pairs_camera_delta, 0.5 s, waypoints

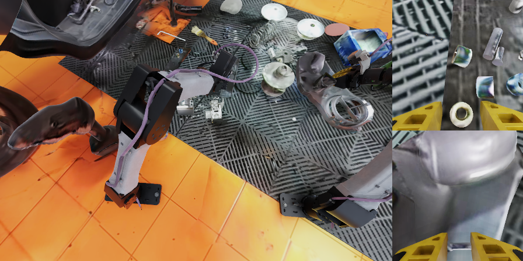R 602 -229 608, -44 -28 85, 75 -64 18, 19. L 93 -245 651, 15 -43 89, 98 18 -8, 33. Camera 565, -3 -31 -95

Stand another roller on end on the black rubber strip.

R: rotation rx=+0.2 ry=-0.2 rz=+0.1 grip=-19 | L: position x=+0 y=+0 z=+0 grip=-33
